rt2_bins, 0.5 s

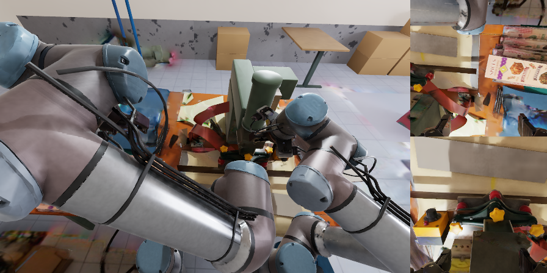R 373 -161 413, 46 -2 -89, -2 100 -3, 87. L 259 299 562, 45 -9 -89, 0 100 -10, 88. Camera -87 72 920, 68 1 -73, 4 -100 2

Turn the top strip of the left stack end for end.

0 128 128 128 128 128 128 1 139 129 109 93 155 130 0
